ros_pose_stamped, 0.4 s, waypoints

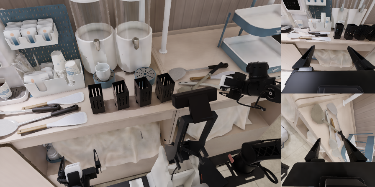R 272 -317 166, 78 12 -61, 59 -45 67, 71. L 125 331 129, 100 1 -5, 1 -100 -1, 101. Camera -203 197 769, 65 -18 -74, -26 -96 0
right_pose: {position: {x: 0.2718, y: -0.3175, z: 0.1659}, orientation: {x: 0.750, y: 0.493, z: 0.402, w: 0.183}}
right_gripper: {position: 0.0709}
left_pose: {position: {x: 0.1249, y: 0.3307, z: 0.1295}, orientation: {x: -0.725, y: -0.002, z: -0.689, w: 0.008}}
left_gripper: {position: 0.1005}

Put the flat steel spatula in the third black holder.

right_pose: {position: {x: 0.3445, y: -0.3335, z: 0.1580}, orientation: {x: 0.684, y: 0.642, z: 0.266, w: 0.221}}
right_gripper: {position: 0.0514}
left_gripper: {position: 0.1003}
